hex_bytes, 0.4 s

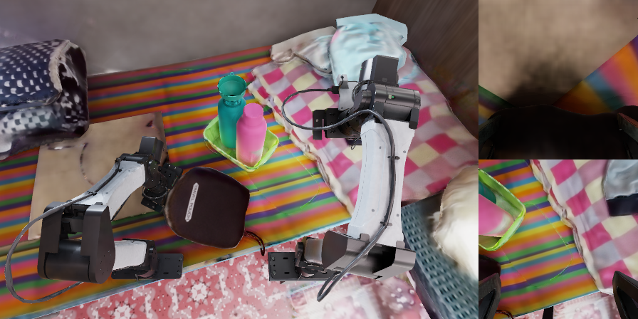R 248 527 398, -1 88 47, 100 0 2, 98. L -212 796 339, 14 98 14, 41 -19 89, 98. Camera 847, 2 86 50, 100 -2 0

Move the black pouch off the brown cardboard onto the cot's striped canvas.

8008008008008008000006A779A8107EE8187AB000
